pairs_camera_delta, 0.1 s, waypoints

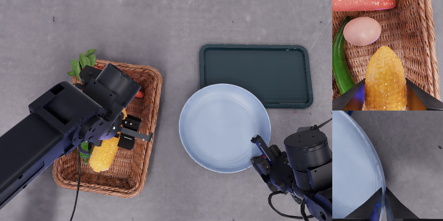R 186 106 692, -32 -11 94, 58 76 28, 4. L -105 35 668, 6 11 99, 95 30 -9, 43. Camera 754, 0 -27 -96

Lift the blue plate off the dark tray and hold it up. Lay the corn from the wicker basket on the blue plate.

R: position x=-1 y=-10 z=-5 rotation rx=+0.6 ry=-1.3 rz=-0.7 grip=-4 | L: position x=+6 y=-1 z=-11 rotation rx=-0.6 ry=-0.4 rz=-0.3 grip=-43
